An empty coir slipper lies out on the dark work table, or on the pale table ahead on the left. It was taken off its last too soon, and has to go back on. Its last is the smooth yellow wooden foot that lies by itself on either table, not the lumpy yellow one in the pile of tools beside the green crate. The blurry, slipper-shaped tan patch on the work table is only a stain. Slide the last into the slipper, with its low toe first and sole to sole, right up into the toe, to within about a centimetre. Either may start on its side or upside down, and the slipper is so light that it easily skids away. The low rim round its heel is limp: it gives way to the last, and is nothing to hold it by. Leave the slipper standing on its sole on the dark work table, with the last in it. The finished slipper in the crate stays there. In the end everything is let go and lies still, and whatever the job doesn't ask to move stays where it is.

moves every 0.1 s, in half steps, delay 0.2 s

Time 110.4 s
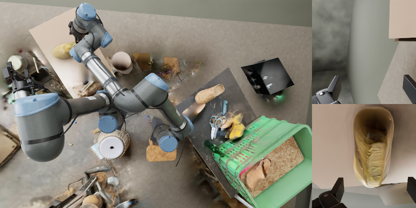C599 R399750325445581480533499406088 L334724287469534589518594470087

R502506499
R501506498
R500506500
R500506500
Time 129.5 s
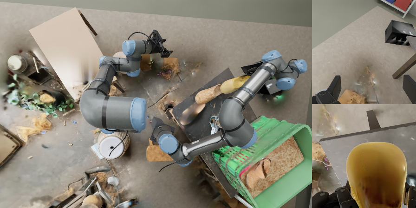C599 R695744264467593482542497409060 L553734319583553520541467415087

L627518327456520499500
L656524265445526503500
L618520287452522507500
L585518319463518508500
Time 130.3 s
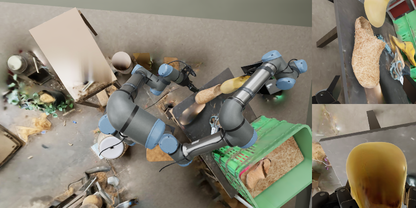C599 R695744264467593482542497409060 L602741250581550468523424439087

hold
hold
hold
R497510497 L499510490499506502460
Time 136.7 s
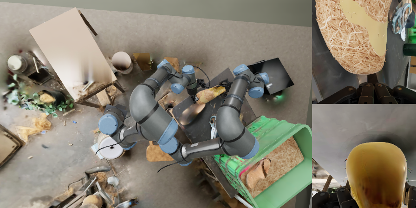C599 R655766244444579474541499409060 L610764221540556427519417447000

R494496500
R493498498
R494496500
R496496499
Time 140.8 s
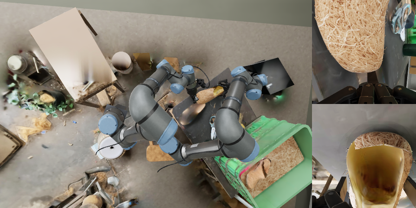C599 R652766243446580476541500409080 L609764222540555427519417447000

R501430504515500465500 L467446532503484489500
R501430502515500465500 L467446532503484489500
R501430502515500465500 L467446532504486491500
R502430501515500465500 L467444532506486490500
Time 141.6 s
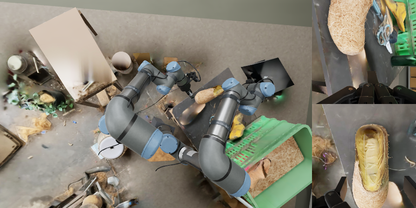C599 R653740243487599494541500409080 L597745233560552440519417447000

hold
hold
hold
hold
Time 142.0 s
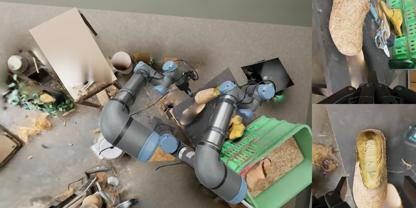C599 R653734243497600498541500409080 L594740236564551443519417447000

hold
hold
hold
hold
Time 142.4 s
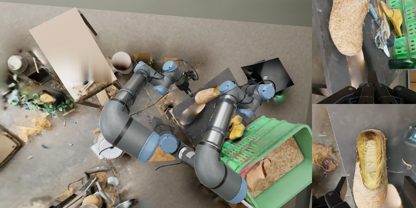C599 R653735243497600498541500409080 L594740236564551443519417447000

hold
hold
hold
hold
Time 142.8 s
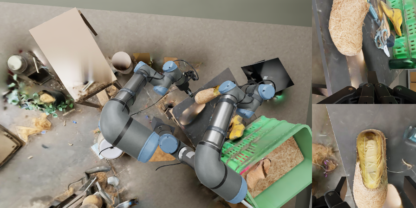C599 R653735243497600498541500409080 L594740236564551443519417447000

hold
hold
hold
hold
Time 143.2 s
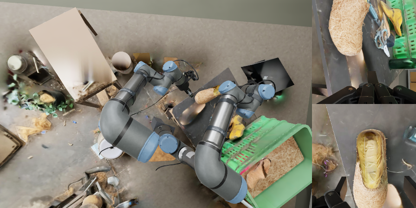C599 R653735243497600498541500409080 L594740236564551443519417447000

done
